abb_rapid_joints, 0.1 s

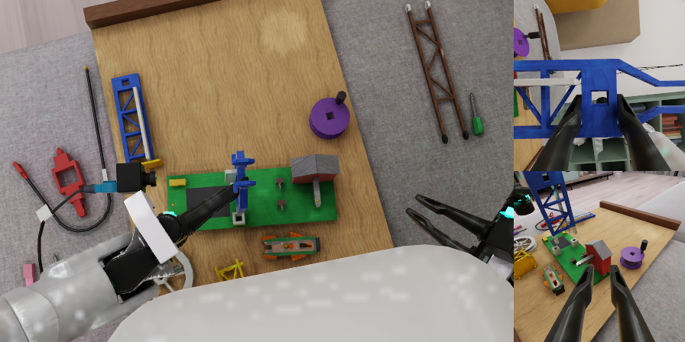R joints -15 -80 68 -21 52 -6 -36, 207 -184 152, 71 66 -25, 68 -74 0, 14. L joints -63 47 -99 -10 -139 -29 -5, 266 15 191, 39 -92 0, -10 -4 99, 28. Camera 163 17 781, 19 -4 -98, -20 -98 0
T_ROB_R: MoveAbsJ [-15.4,-80.5,68.4,-20.9,51.7,-6.0,-35.7], vmax, fine, tool0;
T_ROB_R: g_MoveTo 13.7;
T_ROB_L: MoveAbsJ [-62.6,47.3,-98.6,-10.4,-139.2,-28.7,-5.5], vmax, fine, tool0;
T_ROB_L: g_MoveTo 27.8;

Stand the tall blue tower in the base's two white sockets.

T_ROB_R: g_MoveTo 13.3;
T_ROB_L: MoveAbsJ [-57.5,47.9,-91.5,-9.6,-139.1,-26.2,-0.9], vmax, fine, tool0;
T_ROB_L: g_MoveTo 0.0;
